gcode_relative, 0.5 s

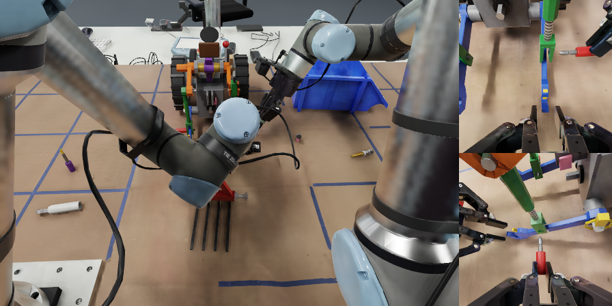R 487 -121 75, -22 51 -83, 96 0 -26, 13. L 399 -44 47, 59 -2 -81, -4 -100 0, 26. Camera -127 -1 562, 71 -5 -70, -5 -100 1

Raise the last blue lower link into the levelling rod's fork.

T1 G91 G1 X-0.4 Y0.0 Z-0.4 A0.0 B0.0 C0.0 S0.2
T2 G91 G1 X6.8 Y0.2 Z-9.5 A0.0 B0.0 C0.0 S23.0
